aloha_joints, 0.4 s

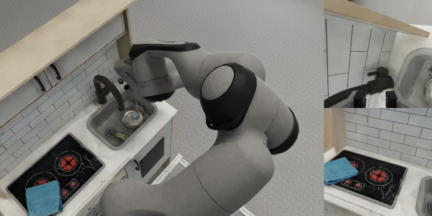R joints -110 52 61 -130 43 162 9, 435 -353 170, 76 32 -57, -53 -21 -82, 22. Camera -82 38 1052, 34 -39 -86, -76 -65 0
[-1.912, 0.902, 1.069, -2.274, 0.742, 2.831, 0.158, 0.29]

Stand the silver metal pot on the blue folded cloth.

[-1.930, 0.696, 0.986, -2.377, 0.526, 2.711, 0.040, 0.29]
